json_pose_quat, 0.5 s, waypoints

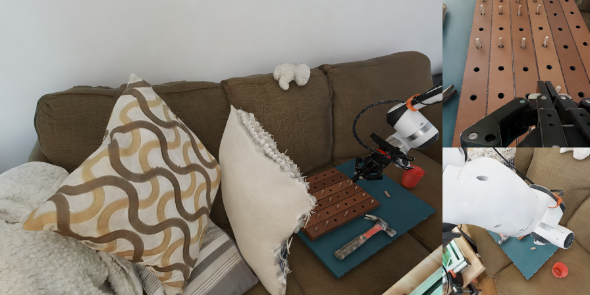R 484 -141 128, 2 81 -59, 100 -1 2, 4. Camera 1 733 880, 70 -37 -60, -43 -90 5
{"arm": {"position": [0.484, -0.141, 0.128], "rotation": [0.312, -0.628, -0.631, -0.331], "gripper": 0.004}}

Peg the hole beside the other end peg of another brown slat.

{"arm": {"position": [0.475, -0.130, 0.107], "rotation": [0.325, -0.627, -0.628, -0.328], "gripper": 0.000}}
